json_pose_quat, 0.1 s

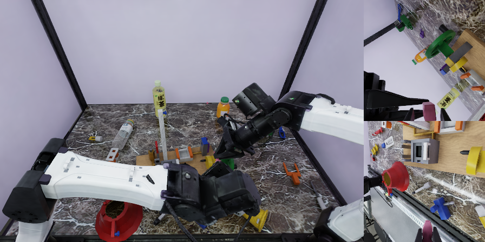R 190 -112 204, 1 63 -78, 16 -77 -62, 10. L 141 -111 204, 81 -36 -47, -17 62 -76, 28. Camera -171 -6 653, 76 1 -65, 0 -100 -1
{"right": {"position": [0.190, -0.112, 0.204], "rotation": [0.332, -0.940, -0.075, -0.032], "gripper": 0.010}, "left": {"position": [0.141, -0.111, 0.204], "rotation": [0.383, -0.264, 0.815, -0.345], "gripper": 0.028}}

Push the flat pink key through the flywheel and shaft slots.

{"right": {"gripper": 0.000}, "left": {"position": [0.141, -0.110, 0.204], "rotation": [0.384, -0.264, 0.815, -0.345]}}
